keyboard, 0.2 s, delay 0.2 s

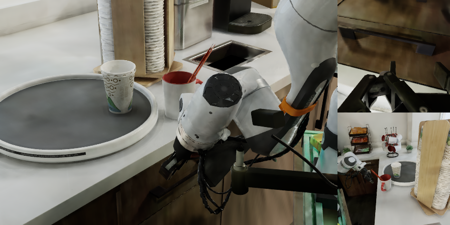R 18 645 957, -23 82 52, -65 26 -71, 60. Camera 613, 0 46 89, 100 0 0

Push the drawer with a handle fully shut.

> a1
